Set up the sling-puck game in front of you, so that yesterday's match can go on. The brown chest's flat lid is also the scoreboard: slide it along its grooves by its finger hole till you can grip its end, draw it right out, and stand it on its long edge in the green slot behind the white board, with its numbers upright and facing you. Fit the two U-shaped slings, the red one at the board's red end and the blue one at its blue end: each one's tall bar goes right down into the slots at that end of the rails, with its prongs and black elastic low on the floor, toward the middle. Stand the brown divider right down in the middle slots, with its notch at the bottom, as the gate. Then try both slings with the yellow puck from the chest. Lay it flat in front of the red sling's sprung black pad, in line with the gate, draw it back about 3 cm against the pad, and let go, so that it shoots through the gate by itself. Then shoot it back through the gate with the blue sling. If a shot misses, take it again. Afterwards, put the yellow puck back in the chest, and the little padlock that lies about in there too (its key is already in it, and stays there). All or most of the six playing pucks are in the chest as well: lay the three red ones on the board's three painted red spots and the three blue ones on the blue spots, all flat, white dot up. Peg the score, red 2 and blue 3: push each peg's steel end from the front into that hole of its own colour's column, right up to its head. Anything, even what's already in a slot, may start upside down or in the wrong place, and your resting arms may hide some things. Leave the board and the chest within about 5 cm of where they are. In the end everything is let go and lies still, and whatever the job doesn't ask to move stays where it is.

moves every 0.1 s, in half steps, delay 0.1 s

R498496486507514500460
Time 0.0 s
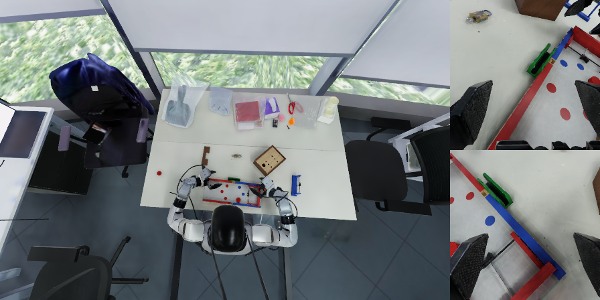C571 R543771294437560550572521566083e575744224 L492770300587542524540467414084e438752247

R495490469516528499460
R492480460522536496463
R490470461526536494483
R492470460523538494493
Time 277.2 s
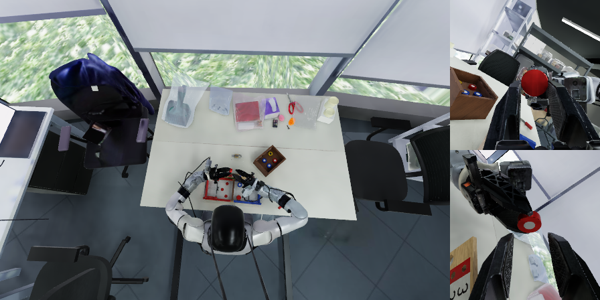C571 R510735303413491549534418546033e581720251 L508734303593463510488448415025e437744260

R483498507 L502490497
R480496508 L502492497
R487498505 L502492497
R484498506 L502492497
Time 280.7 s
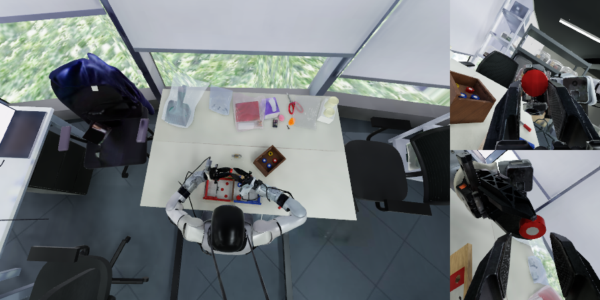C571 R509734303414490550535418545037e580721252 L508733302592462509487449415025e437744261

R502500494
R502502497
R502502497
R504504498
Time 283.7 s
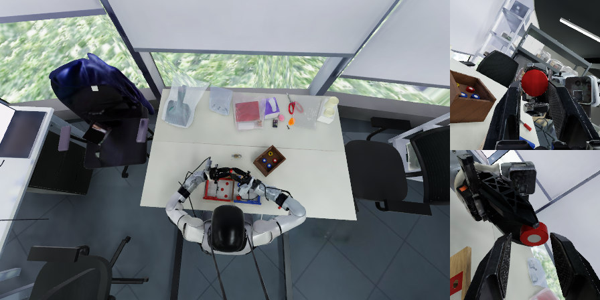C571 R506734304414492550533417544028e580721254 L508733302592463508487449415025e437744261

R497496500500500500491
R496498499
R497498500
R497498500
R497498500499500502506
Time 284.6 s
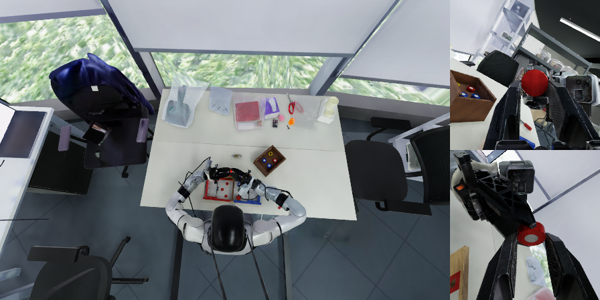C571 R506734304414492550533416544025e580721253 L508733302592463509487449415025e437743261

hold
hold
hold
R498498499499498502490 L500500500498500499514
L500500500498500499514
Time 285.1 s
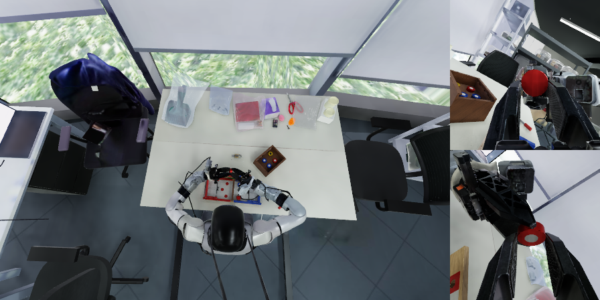C571 R506734304414492550533416544025e580721253 L508733302592463509487449415026e437743261

L500500500498500499512
hold
hold
hold
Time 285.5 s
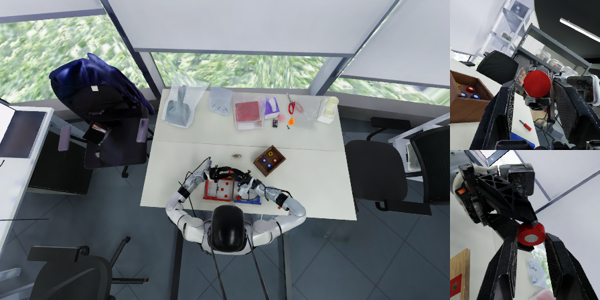C571 R506734304413492549533417544025e580721254 L508733302592462509487449415038e437744260

hold
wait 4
L487506498
L472512498
L456508496507498505500
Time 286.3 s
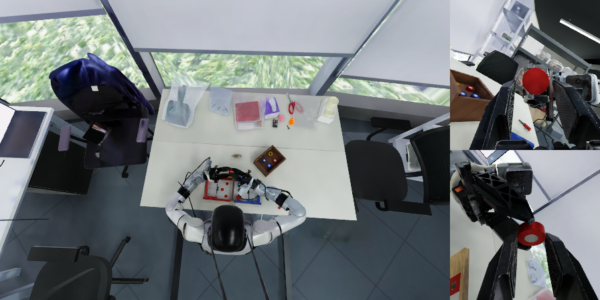C571 R506733304414492550533417544025e580721254 L506734302592462509487448415038e436743260

L451498497511496508500
R497496493500494486490 L453486497522496513500
R494492484499488470490 L461474492531496519500
R495494479499484460490 L463478494536496523500
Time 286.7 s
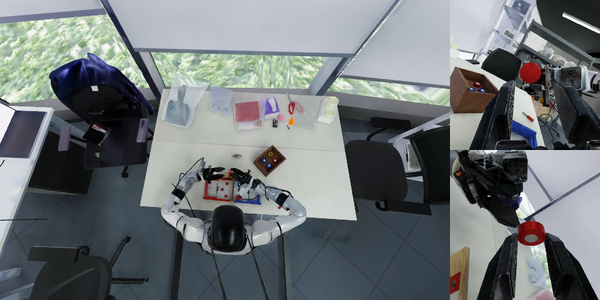C571 R506733303411498546525414545025e580718253 L498733301594468508492456411038e432739257

R494500477497484459490 L466482493537496524500
R493506478497482459490 L466496493537494524500
R495510479497484459490 L465504495539494525500
R497514480497484459490 L465516495537494524500
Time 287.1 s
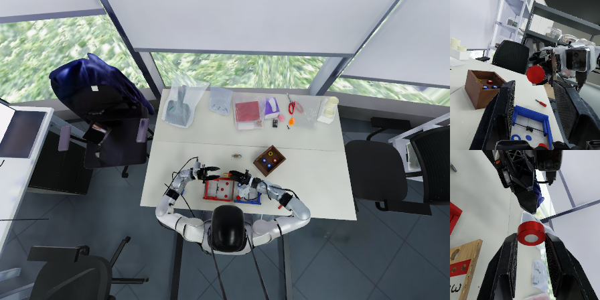C571 R504733298409525535494412547025e580711252 L492732300598481504500477403038e428734255

R499516480498484457490 L465522497536494523500
R499518480498484457490 L476520500523496516500
R499522480498484457490 L486510502513498509500
R500526483498486457490 L493504503507498505500
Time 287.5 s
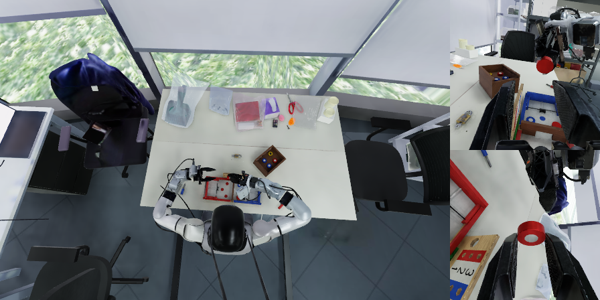C571 R504735295414545526470416546025e579708254 L489735299599488504502488401038e427733253

R498528482498484457490 L495502504
R500530483498486457490 L496500502
R503532482498486457490 L496500502
R504536483498486457490 L496502502
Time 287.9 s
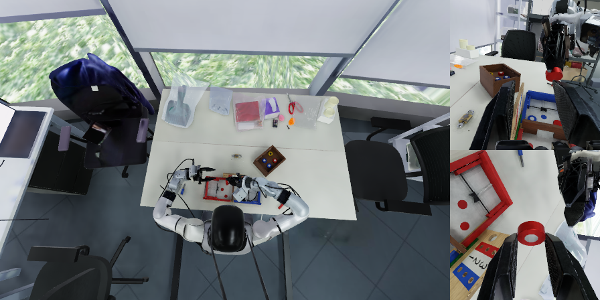C571 R503739290426565516445427541025e577707259 L489735299599488504503490401038e427733253

R503538485499486456490 L495502504
R505542486501486454490 L495502504
R506542487501486454490e468506541 L495502504
R508546489499486456490e463510542 L495502504
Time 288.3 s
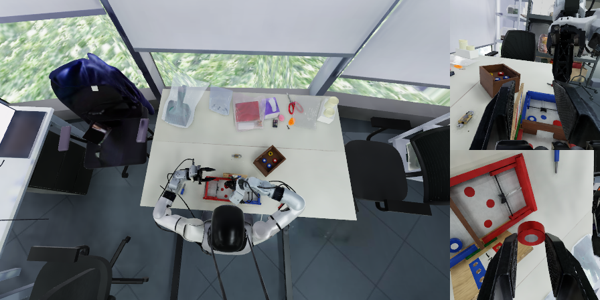C571 R502746285444583506423446535025e572706265 L489735299599488504502490401038e427733253

R504542491503486458490 L495502504
R505544493504488456490 L495502504
R505550493504488456490
R506554495504488456490
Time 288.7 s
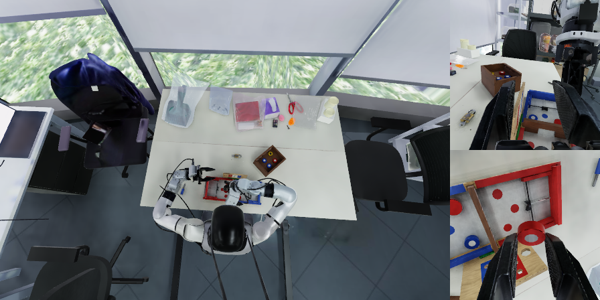C571 R501754281466594500408468524025e563707273 L488735300599489505503490401038e427733253

R506558495504488456490
R507556497504490459490
R506552499504492466490
R507542505505494472490
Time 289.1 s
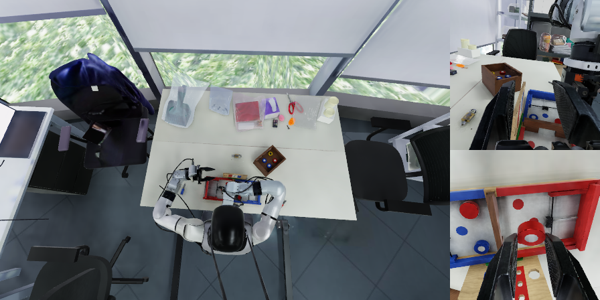C571 R501763277490599497401490514025e553708278 L488735300599489505504490401038e427733253

R505526506505498482490
R503522510505500489490
R502520511503502495490
R500522510e489496502
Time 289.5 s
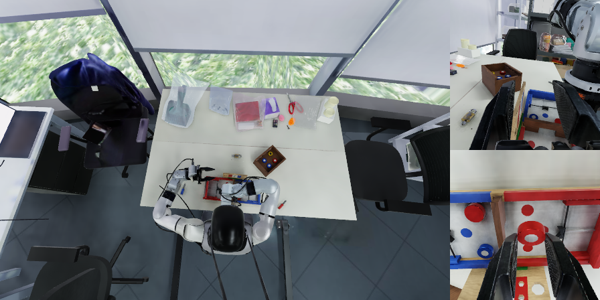C571 R502768277499600497401499511025e548709280 L488735300599489505504491401038e427732253

R501520508504502498490e492496501
R501520506
R500518503502500497490
R500518507
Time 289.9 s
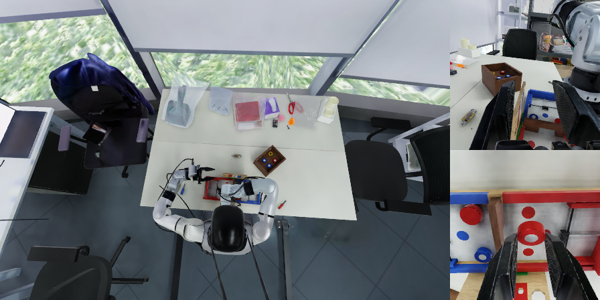C571 R502771277500600498401500511025e546709281 L488735300599489505504491401038e427732253

R500512507
R499508509
R500504507
R500502507
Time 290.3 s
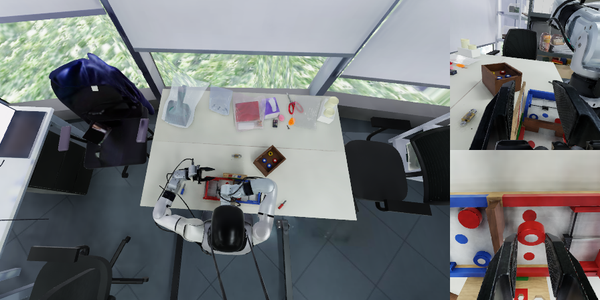C571 R502772277501600498401501511025e546710281 L488735300599489505504491401038e427732253

R500502507
R500502507
R499502509
R499502509
R500502507
R500502507
R500502507
R500502507
R500500507
R500500507
R500502507
R500502507
R500500507
R500500507
R500500507
R500500507
R500502507
R498502506
R499500504
hold
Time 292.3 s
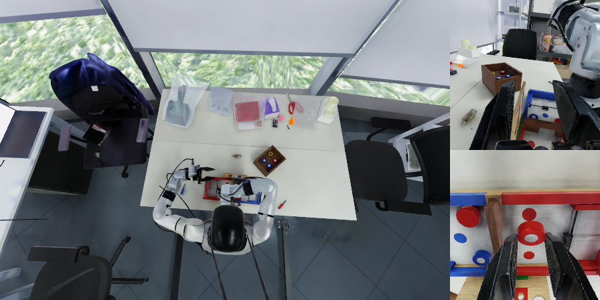C571 R502773278501600499401501511025e546710281 L488735300599489505504491401038e427732253

hold
R500514503
R500522503
R500528503
R499518504
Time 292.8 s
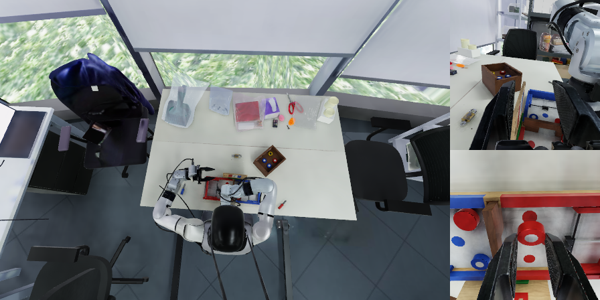C571 R502775277500600499401501511025e546711281 L488735300599489505504491401038e427732253

R499514504
R500514503
R500518500
R500518500
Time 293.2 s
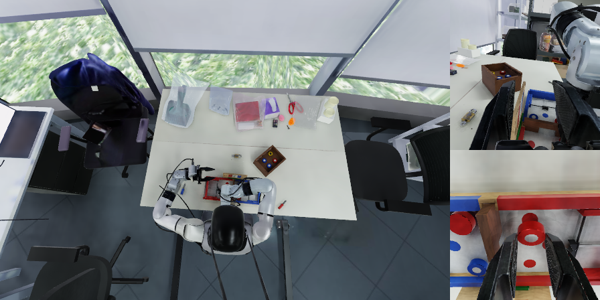C571 R502778278501600499401501511025e545713281 L488735300599489505504491401038e427732253

R499518502
R500514503
R499508502
hold
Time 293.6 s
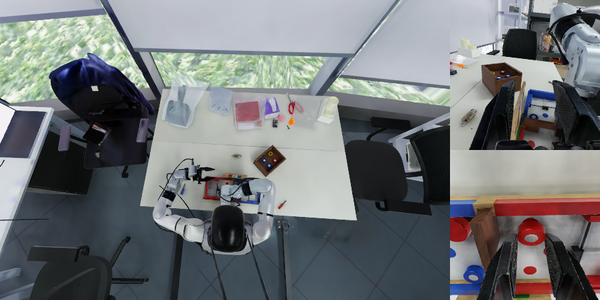C571 R502780278501600499401501512025e545714281 L488735300599489505504491401038e427732253

hold
hold
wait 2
R500502500500498500514
R500502500500498500508
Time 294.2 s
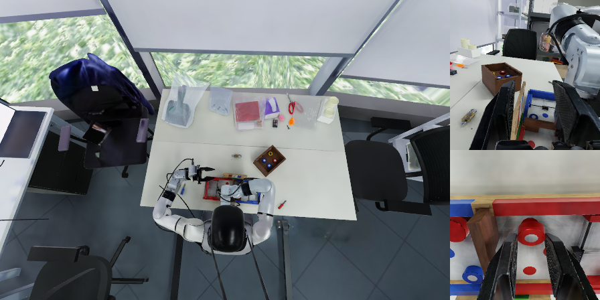C571 R502780278501600500401501511031e545714281 L488735300599489505504491401038e427732253

hold
hold
hold
hold
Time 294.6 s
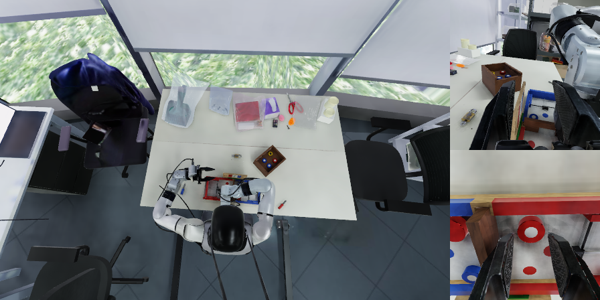C571 R502780278501600500401501511033e546713281 L488735300599489505504491401038e427732253

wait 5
R500482500
R500464500
R511444498496506502500
R519438494490514503500
R535446488484524506500
R544454487480530508500
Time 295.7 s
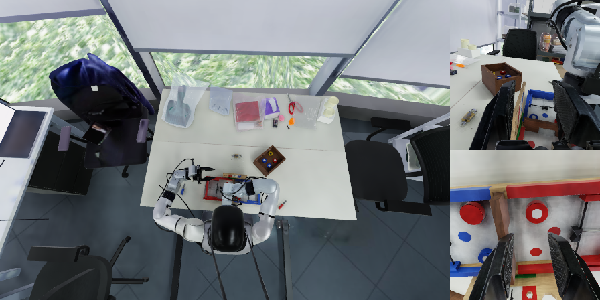C571 R506771279499600497402500519033e551709279 L488735300599489505504491401038e427732253

R552468488477536508500
R551480482474534509500
R532490486482522505500
R525498488485518504500
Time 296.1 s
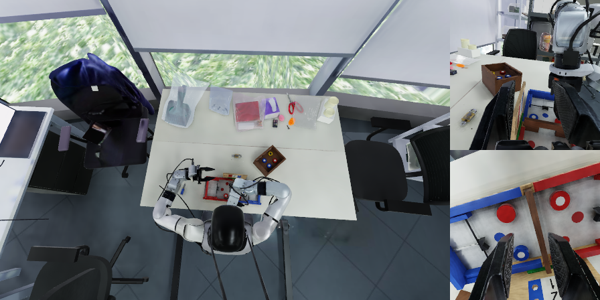C571 R516767278493599486408499540033e562708274 L488735300599489505504491401038e427732253

R524504490487518505500
R532504493487522505500
R521502495489516505500
R509508494493510503500
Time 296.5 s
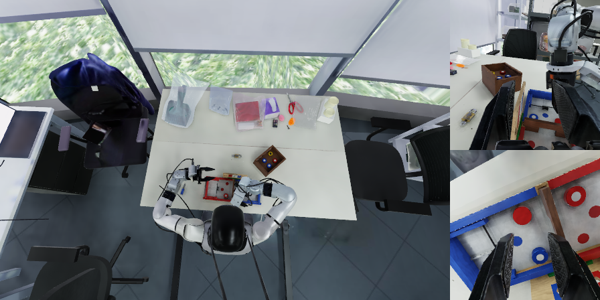C571 R520768277490598481413500548033e567708271 L488735300599489505504491401038e427732253

R505512493493506503500
R503516495496504502500
R504516498497504500500
R506516499
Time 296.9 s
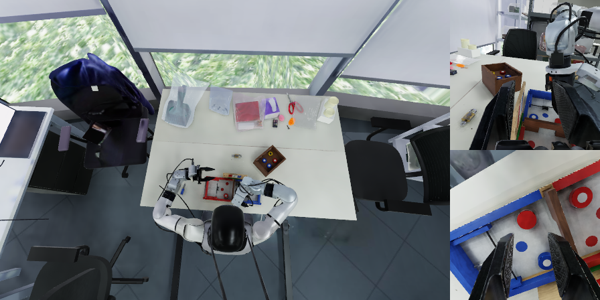C571 R520770276488597478414501551033e568710270 L488735300599489505504491401038e427732253

R506516499497504500500
R504512498
R503506500
hold
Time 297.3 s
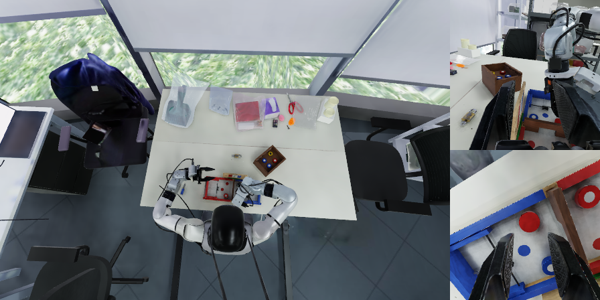C571 R521773276487596477415501552033e568711270 L488735300599489505504491401038e427732253

hold
hold
R500512497500504500500
R498524496500506500500
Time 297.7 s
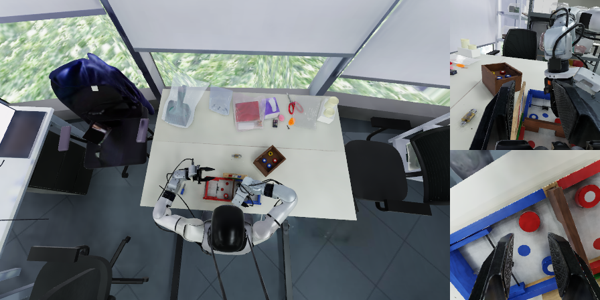C571 R521773276487596477415501552033e568711270 L488735300599489505504491401038e427732253

R498528496500506497500
R498518496
R498514499
R501514498
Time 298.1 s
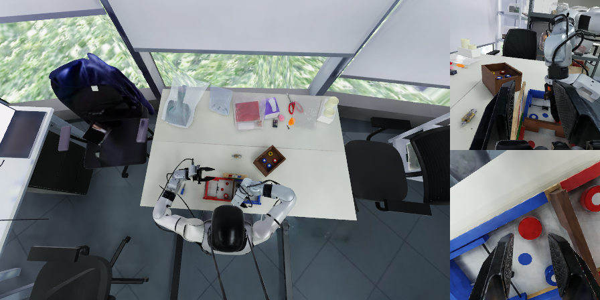C571 R521777275487597477416502554033e567713271 L488735300599489505504491401038e427732253

R500518497
R500512500
R498512499
R498514499
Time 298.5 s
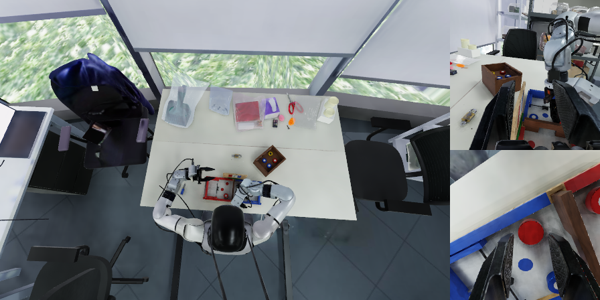C571 R521779275487597477416502555033e567715271 L488735300599489505504491401038e427732253

R500514497
R500508500
hold
hold
